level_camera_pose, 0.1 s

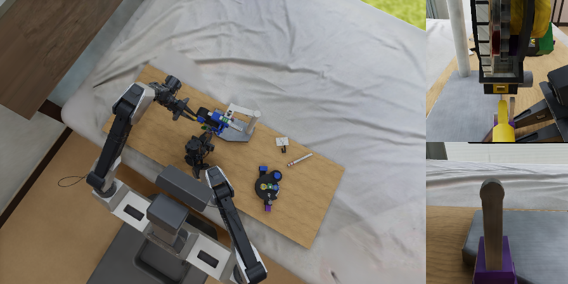R -15 1194 323, 41 43 80, 90 -3 -44, 24. L -86 1101 372, 77 50 -41, -47 -1 -89, 15. Camera 1229, 0 97 23, 100 0 0
R496799331541543580590497456024 L479775343577550459453499411015

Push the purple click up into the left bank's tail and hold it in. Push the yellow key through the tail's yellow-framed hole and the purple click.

R498799331542543580589496455000 L479775343577550459453499411000
